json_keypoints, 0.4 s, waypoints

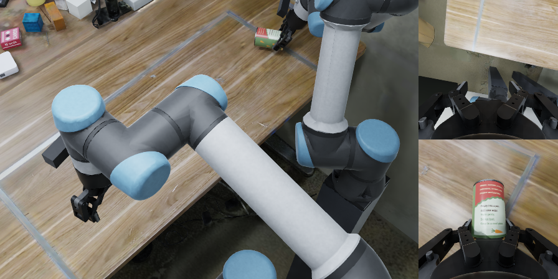R 521 -510 45, 37 21 -91, 50 -87 0, 62. L 259 389 415, 0 0 -100, 21 -98 0, 85. Camera -192 584 1267, 40 -41 -82, -72 -70 0
{"right": {"points": [477.2, -534.8, 153.5, 500.5, -474.1, 44.6, 541.6, -545.0, 44.7]}, "left": {"points": [259.1, 389.5, 534.7, 270.1, 337.6, 414.9, 248.5, 440.3, 414.4]}}

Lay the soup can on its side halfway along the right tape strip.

{"right": {"points": [477.3, -533.8, 142.9, 494.7, -462.9, 34.2, 547.1, -553.7, 33.9]}, "left": {"points": [259.5, 388.6, 535.4, 271.0, 337.7, 415.3, 248.6, 440.2, 415.5]}}
